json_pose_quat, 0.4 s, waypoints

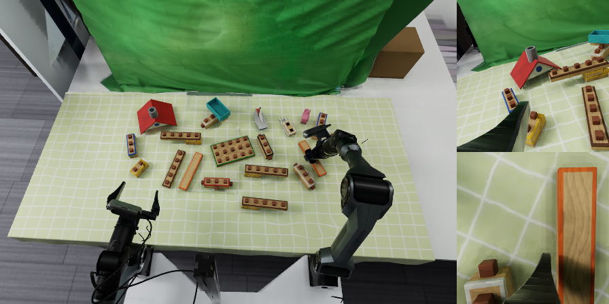R 404 -315 33, 24 9 -97, 44 -90 2, 64. L 180 286 171, 98 -7 -19, -12 -96 -26, 100. Camera -83 -6 977, 45 3 -89, 5 -100 0
{"right": {"position": [0.404, -0.315, 0.033], "rotation": [0.018, -0.966, -0.225, -0.128], "gripper": 0.064}, "left": {"position": [0.180, 0.286, 0.171], "rotation": [0.060, -0.761, 0.130, -0.633], "gripper": 0.100}}

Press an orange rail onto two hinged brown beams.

{"right": {"position": [0.402, -0.308, 0.018], "rotation": [0.028, -0.964, -0.229, -0.129], "gripper": 0.054}}
